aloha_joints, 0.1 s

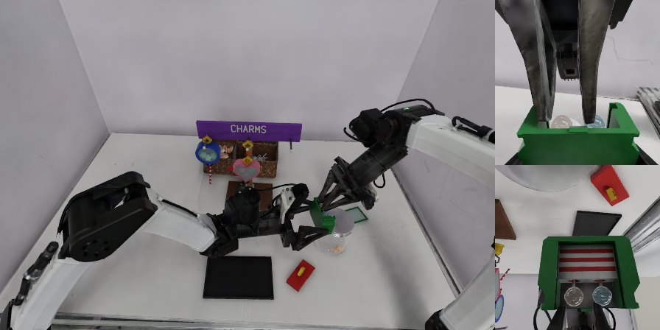R joints 20 95 84 -73 -39 104, 261 -190 209, -13 62 -77, -99 -16 4, 19. L joints -62 132 79 53 19 -1, 248 -177 163, 16 -99 -1, -99 -16 2, 74. Camera -163 -11 691, 75 0 -67, 2 -100 2
[-1.079, 2.308, 1.375, 0.923, 0.327, -0.020, 0.80, 0.355, 1.651, 1.473, -1.277, -0.680, 1.813, 0.20]

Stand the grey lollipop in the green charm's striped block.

[-1.077, 2.326, 1.381, 0.908, 0.335, -0.023, 0.73, 0.347, 1.654, 1.569, -1.362, -0.683, 1.805, 0.20]
